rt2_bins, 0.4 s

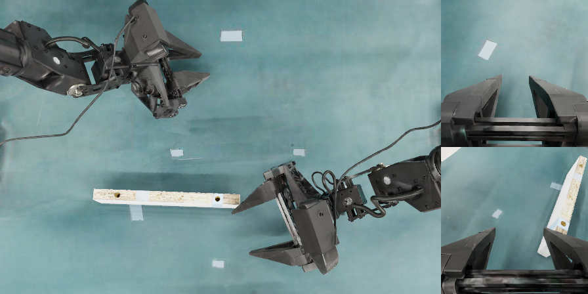R -136 -40 62, -28 86 -43, 90 39 18, 61. L 131 42 48, 28 -79 -55, -93 -37 5, 31. Camera -170 3 809, 21 0 -98, 0 -100 0

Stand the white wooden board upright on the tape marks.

0 139 132 140 127 141 100 0 137 130 124 182 156 137 129
